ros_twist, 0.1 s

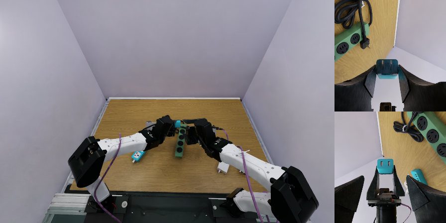R 340 -87 193, 83 24 -50, -51 -1 -86, 81. L 377 -24 170, 84 -21 -50, 51 0 86, 40. Camera -122 -21 828, 67 5 -74, 3 -100 -3

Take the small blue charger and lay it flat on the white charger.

right_twist: {linear: {x: 0.061, y: 0.040, z: -0.024}, angular: {x: -0.04, y: -0.02, z: 0.03}}
right_gripper: {position: 0.082}
left_twist: {linear: {x: 0.000, y: 0.000, z: 0.000}, angular: {x: 0.00, y: 0.00, z: 0.00}}
left_gripper: {position: 0.025}
